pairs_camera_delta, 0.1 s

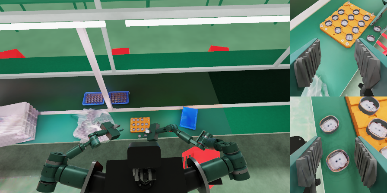R -5 352 1473, -65 33 69, 19 -81 56, 39. L -211 269 1373, 55 -2 83, 66 62 -43, 40. Camera 1440, -1 -57 -82

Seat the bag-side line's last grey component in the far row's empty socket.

R: position x=+0 y=+0 z=+0 grip=-39 | L: position x=-2 y=+0 z=+0 rotation rx=-0.1 ry=+0.3 rz=+0.2 grip=-1
